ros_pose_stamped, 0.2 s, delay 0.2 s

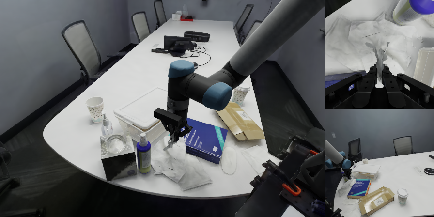R 440 196 116, 0 0 -100, 95 31 0, 7. Camera 87 563 619, 62 -53 -59, -63 -77 3
pose: {position: {x: 0.4398, y: 0.1955, z: 0.1159}, orientation: {x: 0.587, y: 0.809, z: 0.000, w: 0.002}}
gripper: {position: 0.0073}

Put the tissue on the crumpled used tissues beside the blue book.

pose: {position: {x: 0.4355, y: 0.1950, z: 0.0693}, orientation: {x: 0.587, y: 0.810, z: -0.002, w: -0.001}}
gripper: {position: 0.0003}
